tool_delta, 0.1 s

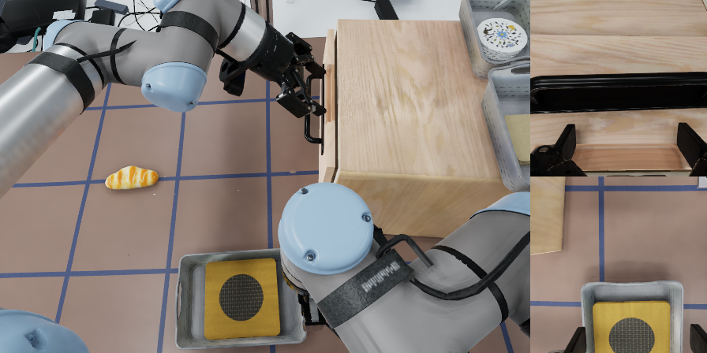R 36 580 78, 0 100 0, 6 0 -100, 88. L 82 520 409, 71 71 -5, 8 0 100, 88. Camera 807, -5 91 42, 100 5 0

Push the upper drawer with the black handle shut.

R500500500 L497500503500500500501
